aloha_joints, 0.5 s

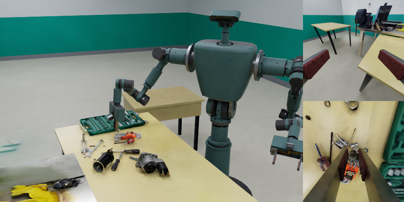R joints 115 -63 77 108 29 -115 -126, 382 -541 76, 7 -5 -100, -56 -83 0, 15. L joints -62 -92 107 -139 29 33 -18, 514 417 180, 96 -1 -26, -1 -100 0, 86. Base. Camera 1752 472 862, -82 -46 -34, -49 87 0
[-1.079, -1.601, 1.869, -2.425, 0.505, 0.576, -0.307, 1.00, 2.001, -1.094, 1.349, 1.884, 0.513, -2.011, -2.200, 0.18, 0.000, 0.000, 0.000]

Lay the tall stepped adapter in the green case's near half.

[-1.079, -1.601, 1.869, -2.425, 0.506, 0.576, -0.307, 1.00, 1.970, -0.980, 1.617, 1.618, 0.916, -2.292, -2.392, 0.00, 0.000, 0.000, 0.000]
